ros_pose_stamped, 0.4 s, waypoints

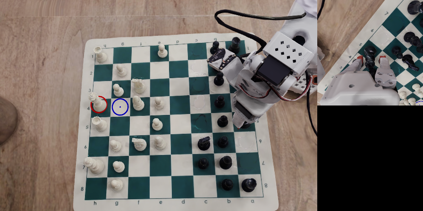R 95 93 42, 1 -2 -100, 77 63 -1, 30. Camera 201 262 558, 8 -35 -93, -100 3 -10
pose: {position: {x: 0.0951, y: 0.0926, z: 0.0422}, orientation: {x: 0.428, y: 0.904, z: -0.007, w: 0.008}}
gripper: {position: 0.0296}

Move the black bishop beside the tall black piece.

pose: {position: {x: 0.0997, y: 0.0973, z: 0.0623}, orientation: {x: 0.429, y: 0.903, z: 0.002, w: 0.011}}
gripper: {position: 0.0309}
